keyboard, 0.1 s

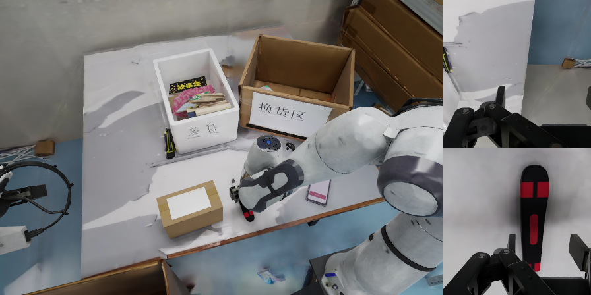R 83 977 417, -13 99 -5, -92 -14 -36, 60. L -478 625 268, -14 87 47, -96 0 -28, 88. Camera 1032, 0 84 55, 100 0 0

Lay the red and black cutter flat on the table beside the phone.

R> d1 f7 q1 x1
